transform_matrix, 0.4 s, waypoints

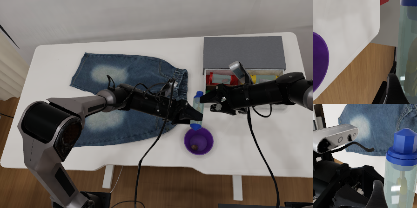R 301 -52 202, 7 83 -55, -11 -54 -83, 53. L 259 -9 186, -14 -89 -45, -2 -45 89, 35. Camera 1 1 856, 41 15 -90, 5 -99 -14
right matrix: 0.991 -0.109 0.074 0.301 -0.121 -0.545 0.830 -0.052 -0.050 -0.832 -0.553 0.202; gripper: 0.053
left matrix: 0.991 -0.023 -0.135 0.259 -0.131 -0.446 -0.885 -0.009 -0.040 0.895 -0.445 0.186; gripper: 0.035

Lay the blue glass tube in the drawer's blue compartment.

right matrix: 0.991 -0.105 0.080 0.305 -0.125 -0.542 0.831 -0.024 -0.043 -0.834 -0.550 0.184
left matrix: 0.990 -0.023 -0.136 0.259 -0.132 -0.445 -0.886 -0.009 -0.041 0.895 -0.444 0.186; gripper: 0.000
